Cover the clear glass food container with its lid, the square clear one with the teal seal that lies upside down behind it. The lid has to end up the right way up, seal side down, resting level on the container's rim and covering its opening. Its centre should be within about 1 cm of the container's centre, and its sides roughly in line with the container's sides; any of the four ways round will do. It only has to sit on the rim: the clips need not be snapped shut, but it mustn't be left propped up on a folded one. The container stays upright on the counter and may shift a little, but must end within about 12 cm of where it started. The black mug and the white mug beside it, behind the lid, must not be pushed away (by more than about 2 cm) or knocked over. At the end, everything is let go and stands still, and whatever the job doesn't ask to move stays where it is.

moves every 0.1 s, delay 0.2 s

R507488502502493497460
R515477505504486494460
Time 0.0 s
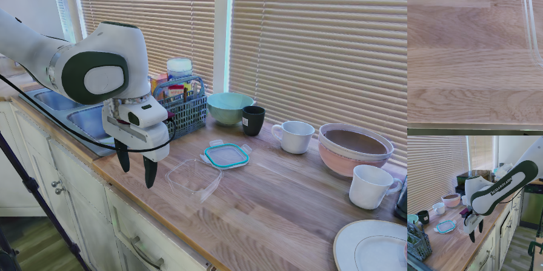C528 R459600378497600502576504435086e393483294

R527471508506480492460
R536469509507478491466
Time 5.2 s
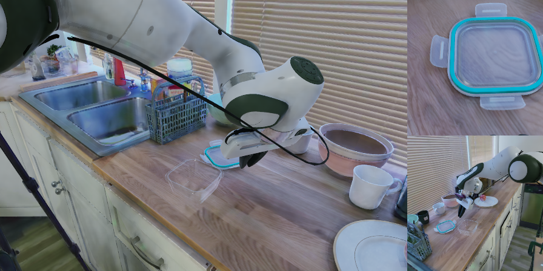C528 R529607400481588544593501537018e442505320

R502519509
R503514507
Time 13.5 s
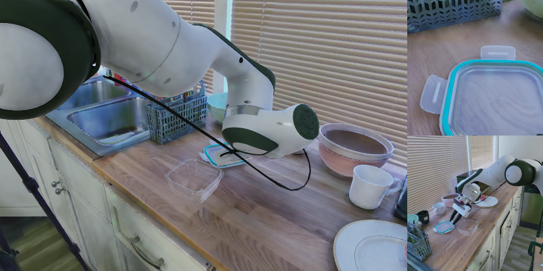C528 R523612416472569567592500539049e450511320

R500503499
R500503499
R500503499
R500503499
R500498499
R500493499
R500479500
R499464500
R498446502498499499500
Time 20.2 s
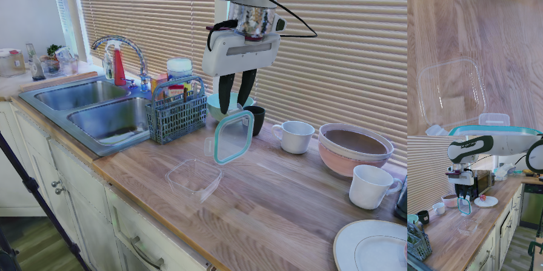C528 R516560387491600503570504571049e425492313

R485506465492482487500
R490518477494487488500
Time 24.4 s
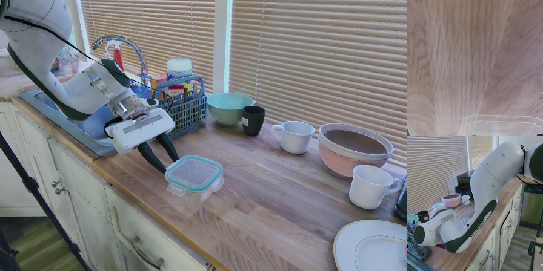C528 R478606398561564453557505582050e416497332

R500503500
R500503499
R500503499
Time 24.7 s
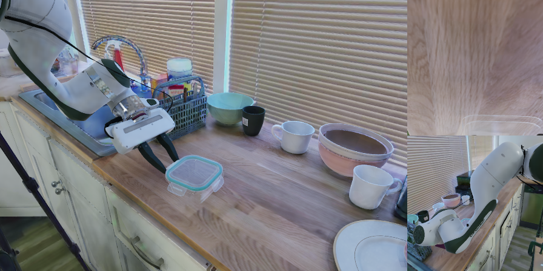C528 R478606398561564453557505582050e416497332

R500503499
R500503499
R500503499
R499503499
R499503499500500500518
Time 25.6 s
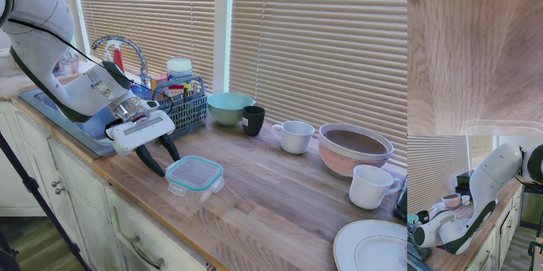C528 R478608398560564452558506581067e417497333

R501493501
R496489504504500500500
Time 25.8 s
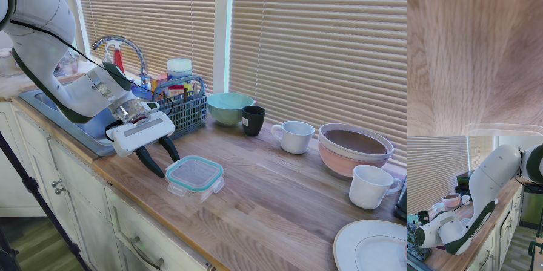C528 R478609398560564452558506581067e417498333

R491485507507500500500
R488477508510500503500
R486468507511500506500
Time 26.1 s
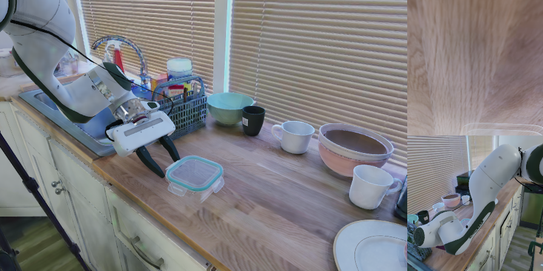C528 R478609399560565453558505581067e416498333

R487455504512500511500
R488445501512499514500
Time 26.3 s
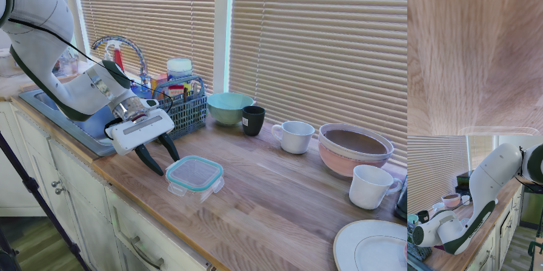C528 R476607401558568456559502581067e415496331

R492437498512498517500
R494434496513497518500
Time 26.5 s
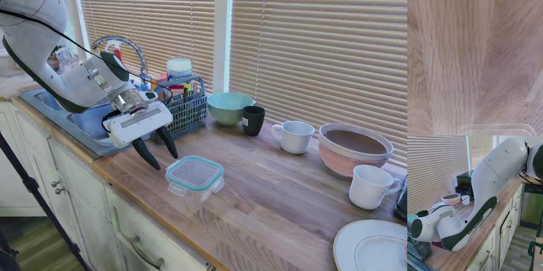C528 R474602403553574460560501580067e413494328

R496450495509496513500
R497468494506496507500
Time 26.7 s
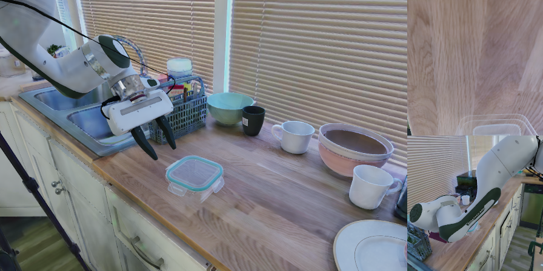C528 R473593404546581464561501579067e411491322

R496485494502496503500
R495496495501496502500
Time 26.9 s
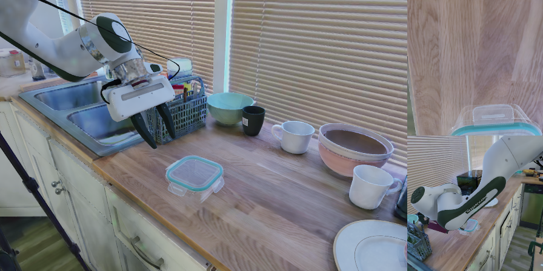C528 R473586403543585468560500580067e409489318

R496499494500496502500
R496498494500496502500
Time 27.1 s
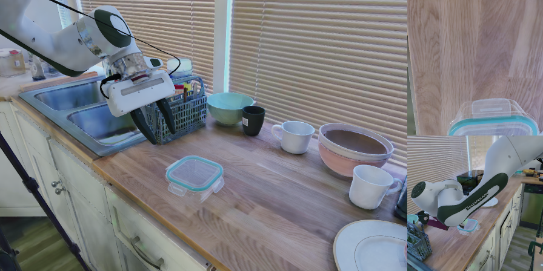C528 R473586404542585469560499580067e408488317

R496497494500497502500
R497496495500497502500
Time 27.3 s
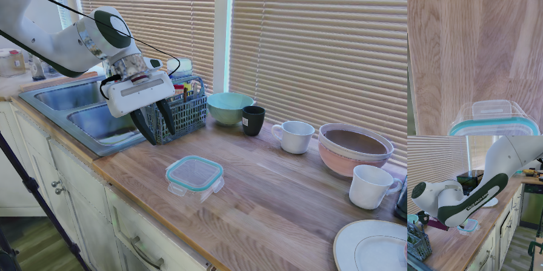C528 R473586403542585469560500580067e408488317

R497496495500497501500
R497496495500497501500
R497496495500497501500
R497496495500497501500
R497496495500497501500
R497496495500497501500
R498496495500497501500
R498495494
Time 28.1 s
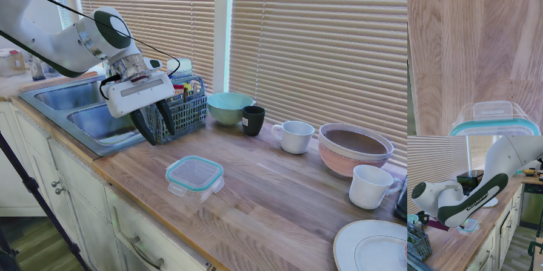C528 R473586404542585469559500581067e408488317

R499495495
R499496496
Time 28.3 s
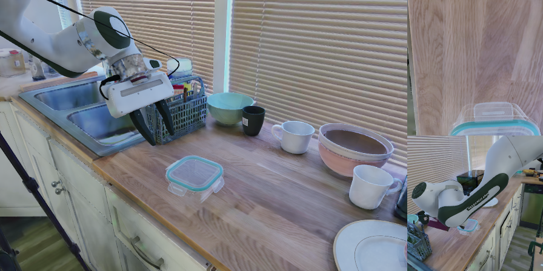C528 R473586403542585469558501581067e408488317

R499497497
R499497497
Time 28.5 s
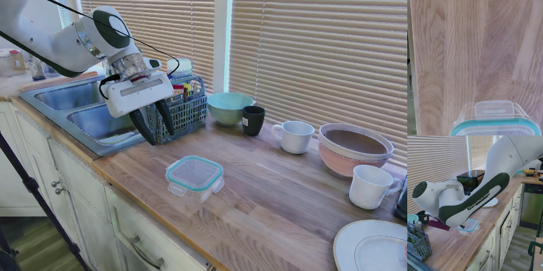C528 R473586403542585469558501581067e408488316

R499497497
R499497497
R499498498
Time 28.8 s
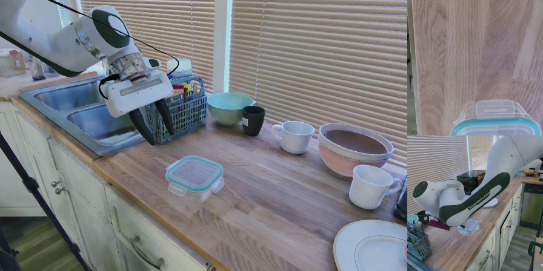C528 R473585403542585469558501581067e408488316

done
